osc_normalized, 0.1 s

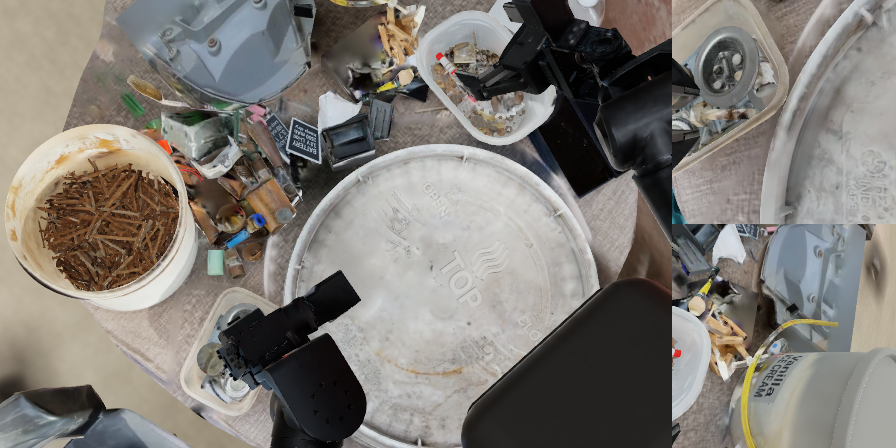R 449 -340 167, 76 21 -62, 26 -97 -1, 107. L 333 151 63, 11 24 -96, -99 11 -9, 26. Camera 187 114 1202, 18 -15 -97, -64 -77 0

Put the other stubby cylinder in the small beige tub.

[0.000, 0.000, 0.000, 0.000, 0.000, 0.000, -1.00, 0.002, 0.002, 0.001, 0.000, 0.000, 0.000, 0.35]
